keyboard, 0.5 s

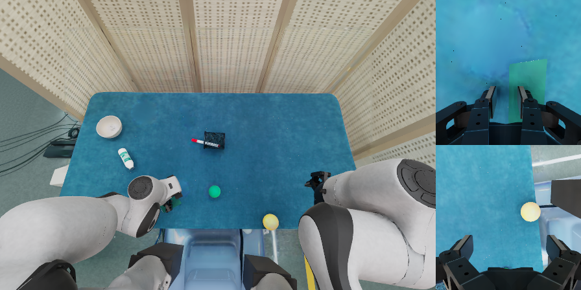R 271 576 45, -2 100 1, -17 0 -99, 85. L -220 874 81, 0 100 0, 45 0 -89, 26. Camera 894, 0 93 36, 100 -1 0

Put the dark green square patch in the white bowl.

R> x25 L> s1 x26
